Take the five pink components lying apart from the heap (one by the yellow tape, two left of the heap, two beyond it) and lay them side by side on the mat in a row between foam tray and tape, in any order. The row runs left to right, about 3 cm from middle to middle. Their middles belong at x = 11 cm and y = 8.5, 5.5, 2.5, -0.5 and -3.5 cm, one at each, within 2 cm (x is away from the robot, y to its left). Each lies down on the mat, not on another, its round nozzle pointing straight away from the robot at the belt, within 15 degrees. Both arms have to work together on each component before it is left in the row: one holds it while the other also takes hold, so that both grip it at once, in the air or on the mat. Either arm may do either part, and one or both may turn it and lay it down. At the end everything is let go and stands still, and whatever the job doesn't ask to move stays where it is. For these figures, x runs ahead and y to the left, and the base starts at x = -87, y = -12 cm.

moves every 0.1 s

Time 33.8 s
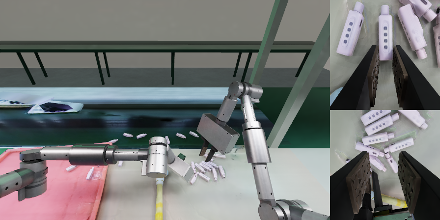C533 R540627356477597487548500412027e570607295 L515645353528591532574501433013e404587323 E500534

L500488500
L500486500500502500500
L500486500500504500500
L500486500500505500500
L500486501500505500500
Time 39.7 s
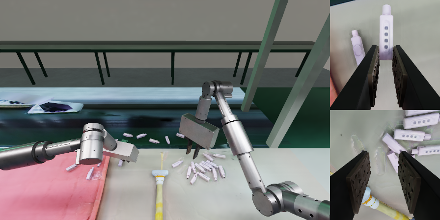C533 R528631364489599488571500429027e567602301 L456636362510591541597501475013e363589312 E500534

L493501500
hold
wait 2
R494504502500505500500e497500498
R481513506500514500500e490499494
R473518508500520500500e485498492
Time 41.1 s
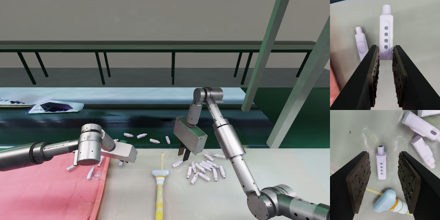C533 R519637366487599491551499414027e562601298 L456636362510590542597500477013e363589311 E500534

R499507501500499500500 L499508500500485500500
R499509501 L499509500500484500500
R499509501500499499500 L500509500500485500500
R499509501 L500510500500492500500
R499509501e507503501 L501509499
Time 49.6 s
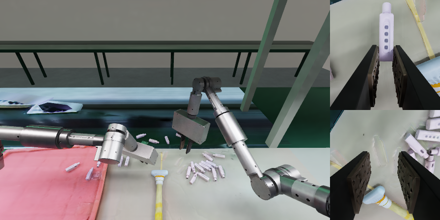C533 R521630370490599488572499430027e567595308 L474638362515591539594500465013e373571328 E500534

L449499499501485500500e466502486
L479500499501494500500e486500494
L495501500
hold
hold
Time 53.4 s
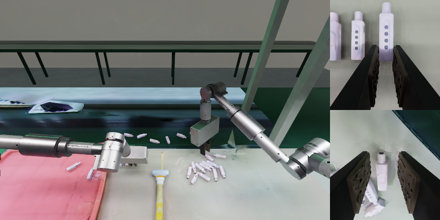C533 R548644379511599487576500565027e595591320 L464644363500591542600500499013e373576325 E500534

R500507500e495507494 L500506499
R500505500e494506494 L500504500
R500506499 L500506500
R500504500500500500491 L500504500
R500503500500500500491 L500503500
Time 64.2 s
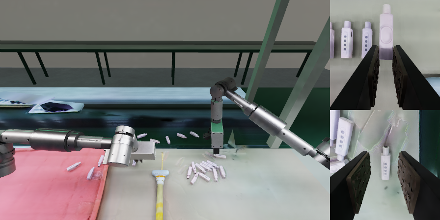C533 R559637376516599496521501598027e615585323 L471637362499590543600501500013e381574328 E500534

hold
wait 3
R501504501 L500504500
R502508501 L501507500
R503510500500501500500 L501508500
R502510500e497511493 L500509500
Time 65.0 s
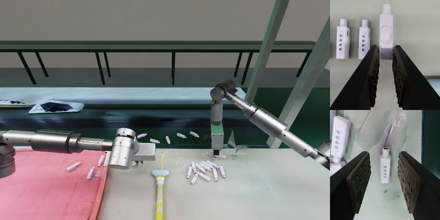C533 R560640376516599496521500598027e615586322 L471639363499590543600501499013e381575328 E500534

R502510500e495512492 L500509500
R502509500 L500509500
R501511500 L501511500
R500512500 L500512500
R500507500 L499507499
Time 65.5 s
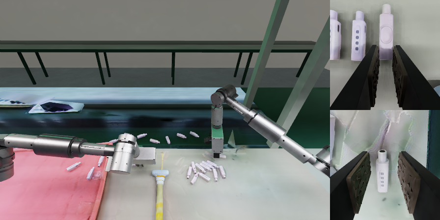C533 R561645377516599496522500598027e615589320 L471644363500590543600501499013e381577327 E500534

R500504500e495508495 L500505499
R500506500e494509494 L501505500
R499505499500501500490 L500504500
R500503500500500500490 L500503500
R500501500500500500489 L500501500500500500508
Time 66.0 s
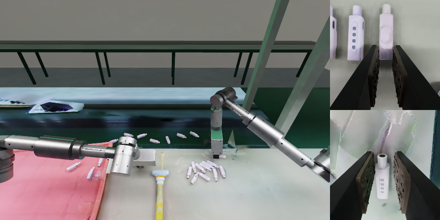C533 R561647377516599496522500598016e613592318 L471646363499590543600501500015e381578326 E500534

R500500500500500500491 L500500500500500500508
R500498500 L500498500
R500497500e495505496 L500497500
R500492500e494504497 L500492500
R500488499500500500507 L500488500
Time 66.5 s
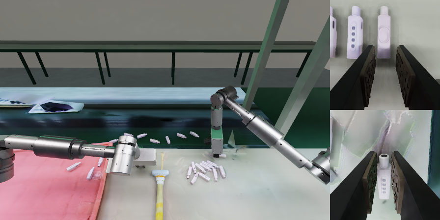C533 R561646377516599496522500598013e612593318 L472645362500590543600500499021e381578326 E500534

R500489500500508500500 L500489501
R500491501500517500500 L500490501
R499492500500518500500 L500492500
R499493499500518500500 L500493500
R500494500500519500500e490504497 L500494500500501500509
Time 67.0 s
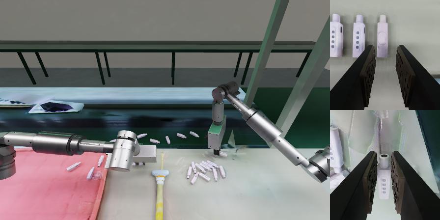C533 R561641376515599492547500588013e609592319 L472640362500590543600500499021e381576328 E500534

R500495500500518500500e489505497 L500494500500501500509
R499495500500518501500 L500495500
R500496500500518501500 L500496501
R500497500500518500500 L500497501
R500498499500519500500 L500497500
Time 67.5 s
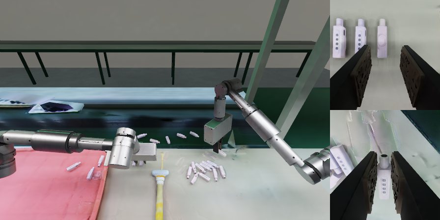C533 R561638377510599488578500563013e605594318 L472638362501590543600500499030e381575328 E500534

R499498499500518500500 L499498500
R500499500500518500500
R500500500500510500500
hold
hold
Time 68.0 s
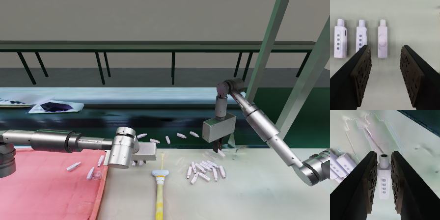C533 R561638376507599486589500547013e603595317 L472637362501590543600500499030e381575328 E500534

hold
R496500499500502500500e496501499
R485499498501506500500e487503497
R471498494502511501500e476506494
R461498490502515501500e466509490
R454498486502519501500e458510486
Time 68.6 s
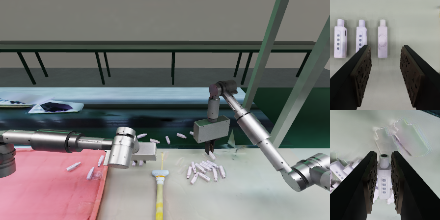C533 R548638373504599487596499527013e592597314 L472637362501590543600500498030e381575328 E500534

R451497482501522502500e455509482
R450497478500523502500e453508479
R454498476499524501500e454506477
R460499476498522500500e459503478
R468499477497518500500e466501480
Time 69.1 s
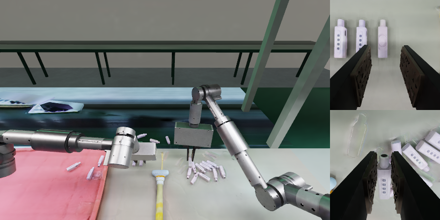C533 R525637362498599486599500484013e570601304 L472637362501590543600500499030e381575328 E500534

R476499482497514500500e475500484
R486500488498509500500e485500490
R495500495e494500495
hold
hold
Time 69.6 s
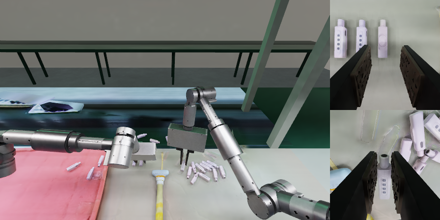C533 R519636358496599484597500474013e563601299 L472637362501590543600500499030e383574328 E500534

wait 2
L515498496499502500500e512498503
L550493486499507499500e539494510
L585486472500514498500e567487513
L599483459500518499500e581480510
L587484456501516501500e577478503
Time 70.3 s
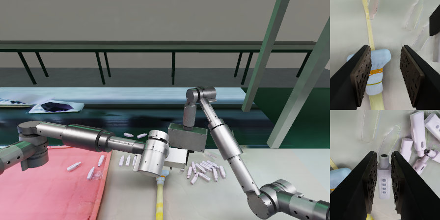C533 R519636358496599484596500474013e563601299 L505632349509591541598500479030e406569332 E500534

L558489466501511501500e553484499
L524494485501505500500e521493498
L505498497
L500500500
hold
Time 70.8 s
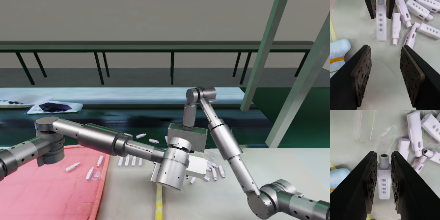C533 R519636358496599484597500474013e563601299 L516630342512591541596500472030e419566332 E500534

hold
L501507506e501502499
L504519517500498500500e502505498
L503521519500497500500e503506497
L500510510e501503499
L500503502
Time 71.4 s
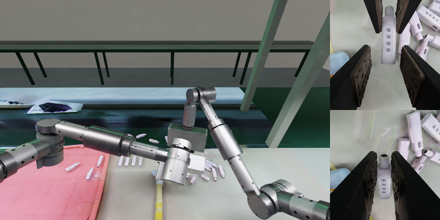C533 R519636358496599484597500474013e563601299 L516636349510590542597501475030e419567331 E500534

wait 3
L501500499e501500500
L502501495500501500500e501501499
L501502495e500501499
L500501497e500501500
hold
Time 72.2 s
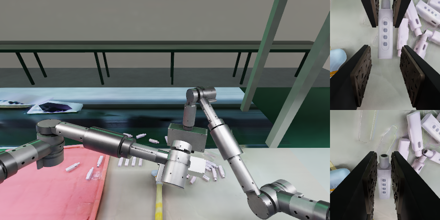C533 R519636358496599484597500474013e563601299 L517637347510590541596501474030e419567331 E500534

hold
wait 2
L500500500500501500481
L500500500500501500481
L500500500500500500493
hold
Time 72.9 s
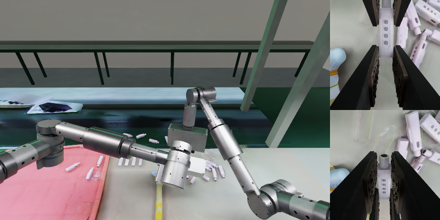C533 R520636358496599484597499474013e563601299 L517637347511590541596501473013e419567331 E500534

hold
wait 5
R500500500500500500540
R500499501500500500540
R500494504500500500540
R501490506500500500526
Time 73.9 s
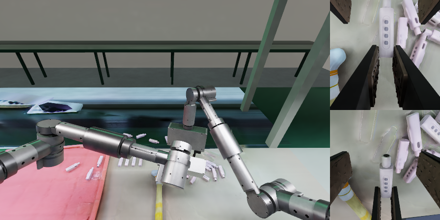C533 R519635359496599484596500474071e563600300 L517637347511590541596501473013e419567331 E500534

R502488506500500500511
R502488507
R502488507
R502488506
R501493504
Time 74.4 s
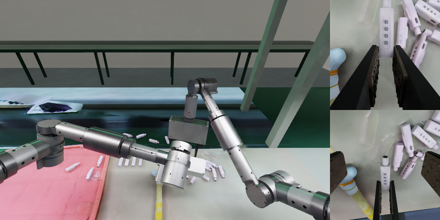C533 R520629362496599484596500473077e563597304 L517637347511590541596501473013e418568331 E500534

R500498502
hold
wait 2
L478500511499495500500e482506501
L428502532499485499500e440520500
L386503543500478500500e409527493
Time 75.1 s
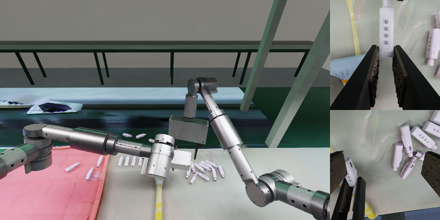C533 R520629362496599484596499473077e562596304 L498637355507591542599499486013e406572331 E500534

L400504532500481501500e424520489
L454504513500491501500e467509493
L490502502
hold
hold
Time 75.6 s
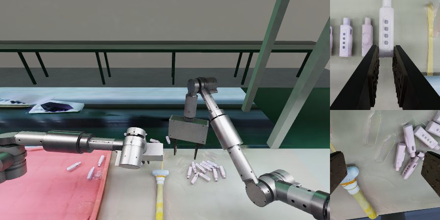C533 R520629362496599484596499473077e563596304 L478638362499591542600501499013e388577328 E500534

hold
L500505500
L500510500
L500511500
L500511500
L500511500
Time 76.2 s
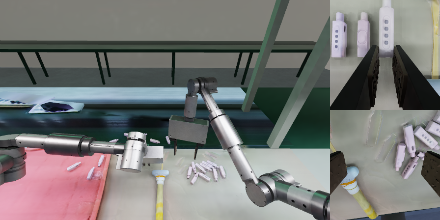C533 R520629362496599484596499473077e563596304 L478642362500590543600501499013e388578328 E500534

L500512500
L500509500
L500507500
L500504500
L500502500
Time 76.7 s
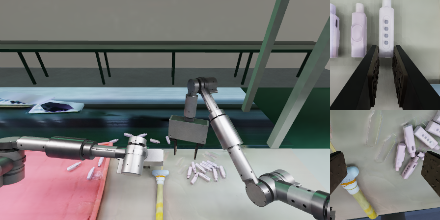C533 R520629362496599484596499473077e563596304 L479646362500590543600501499013e388579327 E500534

L500501500500500500508
L500501500500500500508
L500499500
L500497500
L500492500
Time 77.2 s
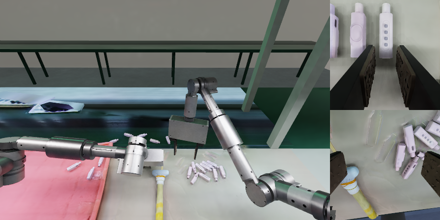C533 R520629362496599484596499473077e563596304 L479646362500591543600500499021e388579327 E500534

L500488500
L500487500
L500486500
L500486500500500500509
L500486501500500500509
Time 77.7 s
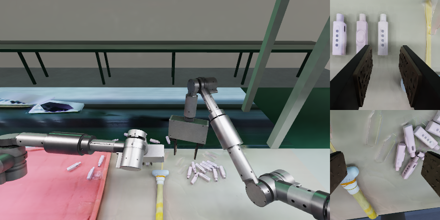C533 R520629362496599484596499473077e563596304 L480639361500591542600500499029e389577328 E500534

L500487501500500500540
L500487500500500500540
L500487500500500500529
L500487500501500500509
L500492500
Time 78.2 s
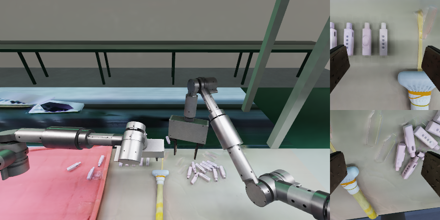C533 R520629362496599484596499473077e563596304 L479632361501590543600500499078e389575329 E500534

L500498500
hold
hold
hold
hold
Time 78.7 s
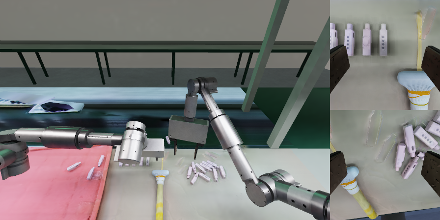C533 R520629362496599484596499473077e563596304 L479632361501590543600500499078e389575330 E500534

hold
hold
hold
hold
hold
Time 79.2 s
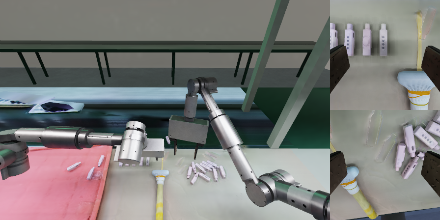C533 R520629362496599484596499473077e563596304 L479632361501590543600500499078e389575330 E500534

hold
hold
hold
hold
hold
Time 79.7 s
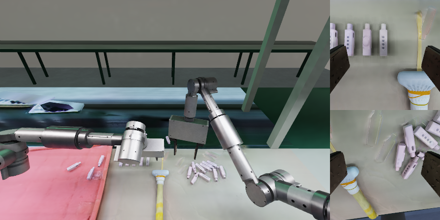C533 R520629362496599484596499473077e563596304 L479632361501590543600500499078e389575330 E500534

done
